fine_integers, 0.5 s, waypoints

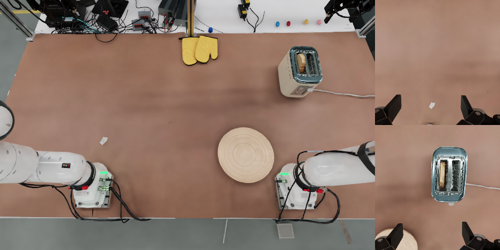R 541 -556 488, -6 -4 -100, 0 -100 4, 89. L 520 482 530, 1 0 -100, 2 -100 0, 89. Camera -89 12 1047, 34 2 -94, 1 -100 -2
54053,-55648,48794,31037,-89,-905,8940,52048,48221,53006,31375,328,150,8894

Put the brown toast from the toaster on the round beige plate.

55046,-56332,44480,31111,-213,-760,5953,52048,48221,53006,31375,328,150,8894
